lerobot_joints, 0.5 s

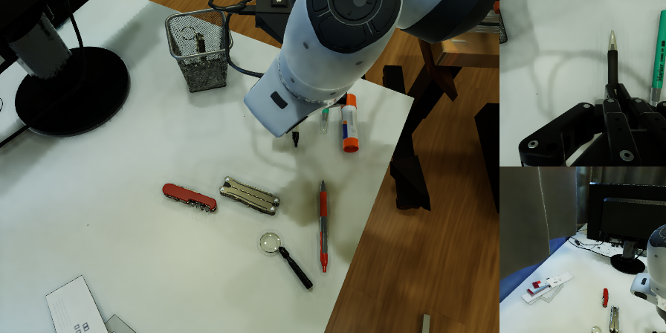R joints 45 45 12 -101 -29 123 -15, 433 -349 44, -41 -3 -91, -3 100 -2, 8. Camera 811 -398 544, -46 -4 -89, -8 100 0
{"j1.pos": 45.3, "j2.pos": 45.3, "j3.pos": 12.1, "j4.pos": -100.9, "j5.pos": -28.7, "j6.pos": 123.5, "j7.pos": -15.4, "grip.pos": 9}

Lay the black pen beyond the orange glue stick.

{"j1.pos": 45.1, "j2.pos": 48.5, "j3.pos": 12.1, "j4.pos": -98.6, "j5.pos": -27.9, "j6.pos": 124.5, "j7.pos": -15.2, "grip.pos": 0}
